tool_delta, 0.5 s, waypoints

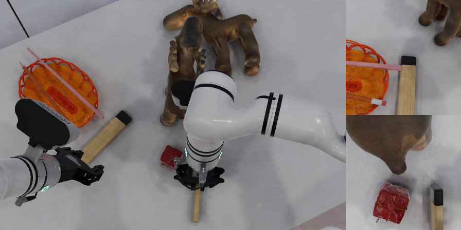R 47 975 190, -1 98 -17, 100 -1 -7, 10. L -157 931 223, 31 90 31, 81 -8 -58, 43. Camera 1002, 0 95 32, 100 0 0

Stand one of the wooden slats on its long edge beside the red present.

R502500507500500499519 L498479511508492514499
